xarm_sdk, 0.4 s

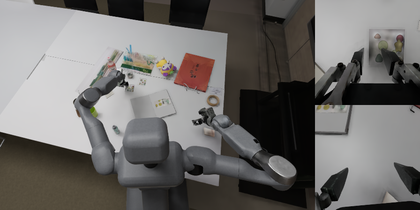R 352 -329 115, 47 24 -85, 46 -89 0, 87. L 712 242 31, 34 -3 -94, -8 -100 1, 34. Camera -139 -43 1278, 47 0 -88, -3 -100 -2
right.set_servo_cartesian([352.2, -328.7, 115.4, 179.8, -32.1, 27.2])
right.set_gripper_position(842)
left.set_servo_cartesian([711.9, 242.4, 31.0, 179.6, -20.0, -4.7])
left.set_gripper_position(327)

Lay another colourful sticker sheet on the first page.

right.set_servo_cartesian([352.3, -328.7, 115.5, 179.8, -32.0, 27.2])
right.set_gripper_position(849)
left.set_servo_cartesian([718.4, 245.0, 10.2, 179.7, -20.0, -4.2])
left.set_gripper_position(0)
